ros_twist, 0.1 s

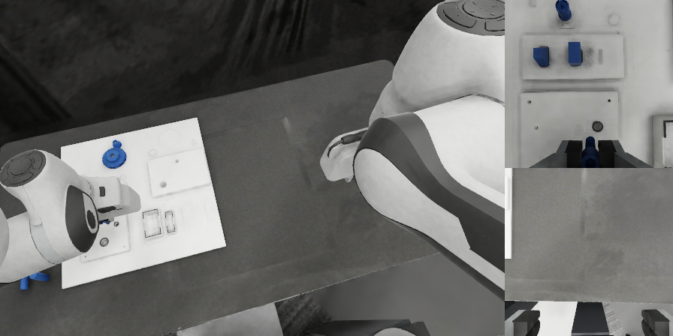R 325 -249 316, -4 -1 -100, -1 -100 1, 77. L 475 276 68, 1 -1 -100, -6 -100 1, 11. Camera 167 8 790, 41 -12 -90, -30 -95 -1

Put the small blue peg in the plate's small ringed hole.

right_twist: {linear: {x: 0.000, y: 0.000, z: 0.000}, angular: {x: 0.00, y: 0.00, z: 0.00}}
right_gripper: {position: 0.078}
left_twist: {linear: {x: 0.001, y: -0.019, z: -0.023}, angular: {x: 0.00, y: 0.00, z: 0.00}}
left_gripper: {position: 0.006}
